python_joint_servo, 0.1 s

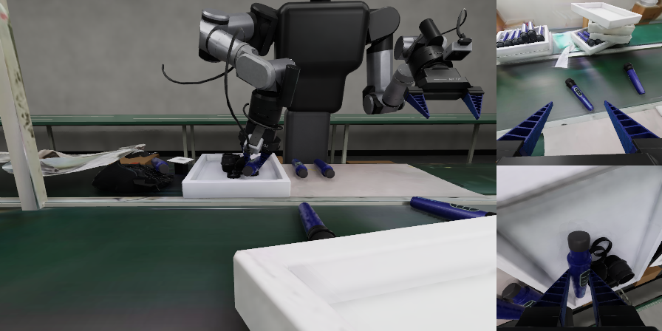R joints -71 -50 83 -86 -86 83 -23, 288 -238 55, -27 -18 -95, -21 -95 24, 35. L joints -8 8 8 -137 14 84 91, 438 228 219, 79 -10 -60, -12 -99 1, 103. Camera 1073 -229 262, -97 -3 -26, -3 100 0
right.servo_j([-1.240, -0.873, 1.443, -1.495, -1.508, 1.449, -0.393])
right.gripper.move(0.035)
left.servo_j([-0.139, 0.142, 0.133, -2.390, 0.236, 1.470, 1.596])
left.gripper.move(0.103)

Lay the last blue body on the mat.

right.servo_j([-1.273, -0.883, 1.427, -1.554, -1.530, 1.484, -0.338])
right.gripper.move(0.000)
